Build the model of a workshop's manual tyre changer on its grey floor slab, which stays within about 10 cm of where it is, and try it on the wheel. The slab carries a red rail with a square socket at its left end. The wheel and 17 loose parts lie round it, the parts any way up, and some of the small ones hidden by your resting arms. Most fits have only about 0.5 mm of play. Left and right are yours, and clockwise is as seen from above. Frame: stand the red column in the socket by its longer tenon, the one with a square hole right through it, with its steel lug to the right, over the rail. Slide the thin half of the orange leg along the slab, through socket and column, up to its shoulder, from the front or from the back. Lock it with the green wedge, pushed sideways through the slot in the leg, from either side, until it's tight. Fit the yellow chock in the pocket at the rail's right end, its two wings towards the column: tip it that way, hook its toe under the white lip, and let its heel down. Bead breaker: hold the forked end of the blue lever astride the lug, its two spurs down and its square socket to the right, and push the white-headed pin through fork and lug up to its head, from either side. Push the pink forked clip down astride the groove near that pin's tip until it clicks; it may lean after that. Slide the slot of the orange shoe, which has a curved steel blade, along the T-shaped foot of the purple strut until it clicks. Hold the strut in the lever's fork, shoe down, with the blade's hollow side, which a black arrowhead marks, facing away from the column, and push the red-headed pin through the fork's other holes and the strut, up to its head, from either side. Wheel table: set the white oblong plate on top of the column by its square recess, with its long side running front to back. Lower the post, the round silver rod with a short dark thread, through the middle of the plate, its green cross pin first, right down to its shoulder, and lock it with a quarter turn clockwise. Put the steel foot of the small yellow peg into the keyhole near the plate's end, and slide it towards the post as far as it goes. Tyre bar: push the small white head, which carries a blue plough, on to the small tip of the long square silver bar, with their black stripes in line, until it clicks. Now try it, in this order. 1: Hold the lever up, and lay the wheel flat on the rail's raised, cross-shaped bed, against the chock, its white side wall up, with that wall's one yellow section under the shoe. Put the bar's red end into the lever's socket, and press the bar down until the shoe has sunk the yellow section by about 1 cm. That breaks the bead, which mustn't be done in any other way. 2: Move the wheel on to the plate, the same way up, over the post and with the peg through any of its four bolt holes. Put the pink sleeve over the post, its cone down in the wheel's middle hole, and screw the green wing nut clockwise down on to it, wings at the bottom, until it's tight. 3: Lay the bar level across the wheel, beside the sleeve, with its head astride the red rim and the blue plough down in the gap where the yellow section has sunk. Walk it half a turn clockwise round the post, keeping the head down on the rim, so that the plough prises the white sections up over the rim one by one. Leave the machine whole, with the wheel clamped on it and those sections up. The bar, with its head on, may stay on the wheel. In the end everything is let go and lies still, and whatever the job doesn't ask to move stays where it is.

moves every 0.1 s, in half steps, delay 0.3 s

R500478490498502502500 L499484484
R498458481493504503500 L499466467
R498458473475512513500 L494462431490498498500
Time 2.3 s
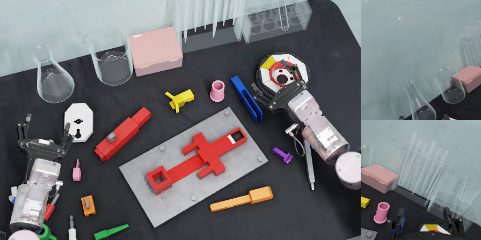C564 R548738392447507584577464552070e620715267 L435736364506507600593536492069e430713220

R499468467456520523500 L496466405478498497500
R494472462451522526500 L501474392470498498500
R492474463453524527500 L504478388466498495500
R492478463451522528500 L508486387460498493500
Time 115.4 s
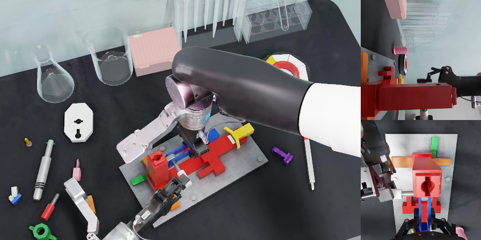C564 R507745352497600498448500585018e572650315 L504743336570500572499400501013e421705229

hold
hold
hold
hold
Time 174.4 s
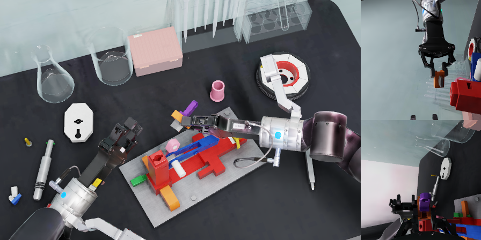C564 R510728357404522518526595519022e624698287 L476717353554481582520598510030e414692238

R607528470509482479490 L446474458461460481500
R585522477508484481490 L451494463457462480500
R565518485508486481490 L454500466457464480500
R532504495504492489490 L457512470455468480500
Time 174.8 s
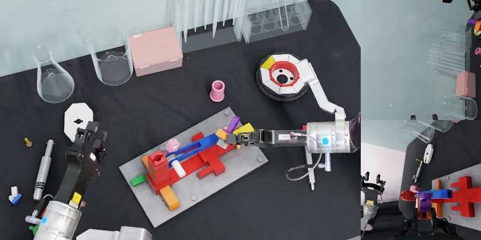C564 R531734350406534507535589529022e635690283 L462709345522502597530595491030e405680222

R510498502 L461516473455470480500
L462518477455470480500
L463522480453472480500
L467528485453474482500
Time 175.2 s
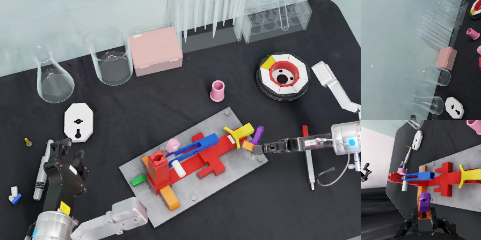C564 R539736348410542503541585534022e639685282 L453713339502532595547584471030e403674218

L466530488453474482500
L470538489451474481500
L469542491450474483500
L467546493450476487500
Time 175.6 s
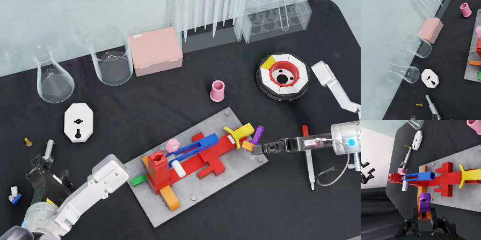C564 R539736348410542503541585534022e639685282 L444723332490569571567557454030e403672224

L455546492447474491500e507388592
L452552496446474492500e524398599
L453556500448476493500
L460570495450478493500
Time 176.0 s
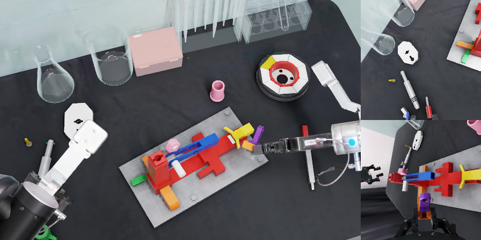C564 R539736348409542503541585534022e639685282 L440737326493593535583526450030e404663239

L465584490450478493500e567480607
L475578493472488498500
L477564501495498505500
L493538494
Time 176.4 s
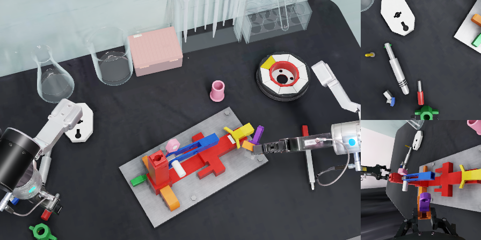C564 R539736348409542503541585534022e639685282 L433753323498600496591500459030e411652256

L499514496e508496510
L503500505e507490508
L499496506
L499496504
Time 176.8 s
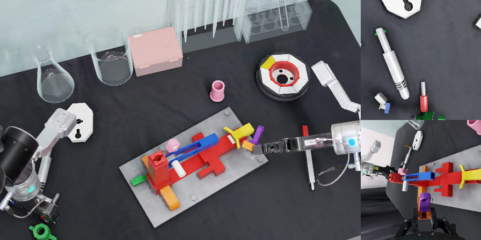C564 R539736348409542503541585534022e639685282 L431761322497600494592500460030e416654263

L501496504
L502496502
hold
hold
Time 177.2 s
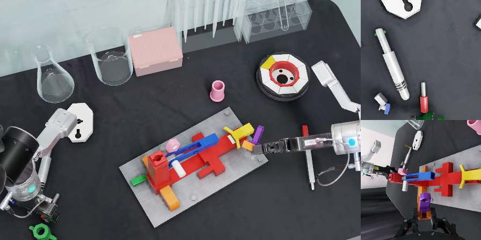C564 R539736348409542503541585534022e639685282 L430761323496600494592501460030e416653264

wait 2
L502520498498498502500
L503540497497496503500
L503540495
L501526496e513498515
